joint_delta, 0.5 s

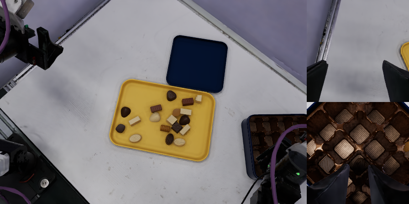R joints 13 115 73 2 11 9, 509 -215 61, 78 -2 -63, -2 -100 0, 29. L joints 28 58 52 -27 14 9, 293 421 223, 84 17 -51, 20 -98 0, 86. Camera 247 -6 762, 19 20 -96, 68 -73 -2

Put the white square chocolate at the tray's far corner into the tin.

R508420520469511507499
